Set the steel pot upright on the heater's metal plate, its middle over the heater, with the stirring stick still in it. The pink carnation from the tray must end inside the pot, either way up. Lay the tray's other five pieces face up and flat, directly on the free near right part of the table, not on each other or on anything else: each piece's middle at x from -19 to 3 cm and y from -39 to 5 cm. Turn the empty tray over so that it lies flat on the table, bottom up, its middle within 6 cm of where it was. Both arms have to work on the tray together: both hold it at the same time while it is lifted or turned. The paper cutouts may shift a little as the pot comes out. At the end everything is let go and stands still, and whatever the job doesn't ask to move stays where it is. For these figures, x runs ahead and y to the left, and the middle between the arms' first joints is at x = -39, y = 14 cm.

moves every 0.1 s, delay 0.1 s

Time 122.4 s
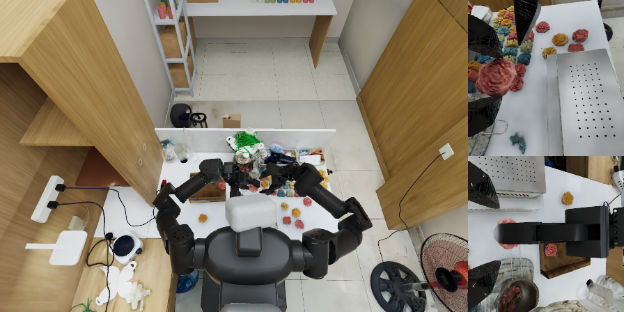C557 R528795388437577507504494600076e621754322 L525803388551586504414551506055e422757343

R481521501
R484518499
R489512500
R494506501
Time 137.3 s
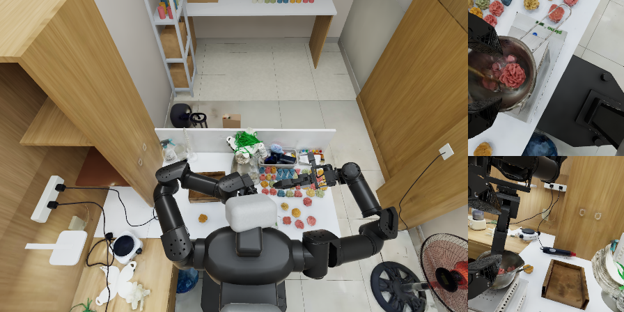C557 R543759372404529495527594522061e635736312 L514789354507600493410503456058e425723357

R503491512485504505500 L439500512494477492500
R502496507491502503500 L439507515494477492500
R500498503496501502500 L442518522494476493500
Re501493501 L447525528494475493500
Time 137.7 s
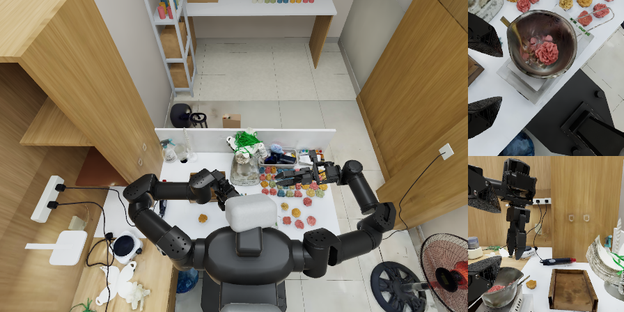C557 R544756376402521495521598501063e633735316 L491790359521597490429508430058e399725339

Re502493501 L450531531493475493500
L451533534494476493500
L452534535494476494500
L452534535493476494500
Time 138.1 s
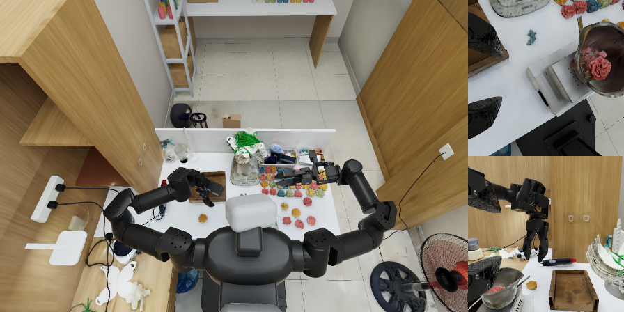C557 R544756376402521495521598501063e634733316 L471802371535593492457508410058e386727321

L455533534494477494500
L455533533494477494500
L468534522495481495489e499512493
L478535514496484496489e501515496
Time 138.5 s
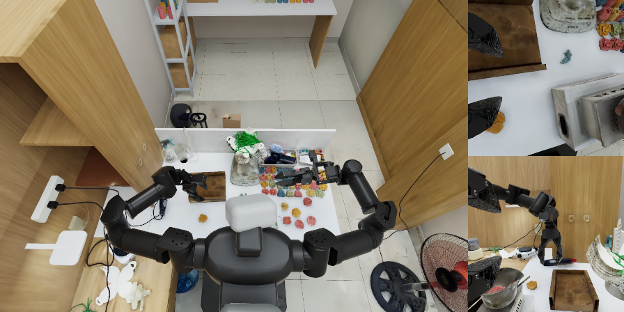C557 R544755376402521495521598501063e634733316 L454815384546589498489503401057e383728315

L493525504497490496487
Re502493500 L497517502498494498492
Re502493500 L500507501499497499495
L500502500
